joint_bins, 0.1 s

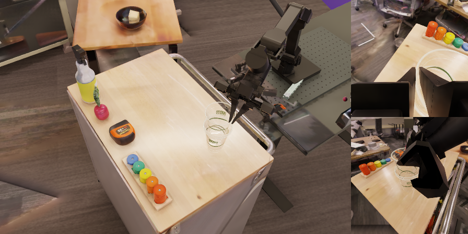R joints 25 113 105 -30 1 -7, 513 232 174, 72 31 -62, 47 -88 11, 3. Camera 984 669 920, -34 -55 -76, -85 52 0

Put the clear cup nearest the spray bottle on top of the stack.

128 128 125 130 128 128 0
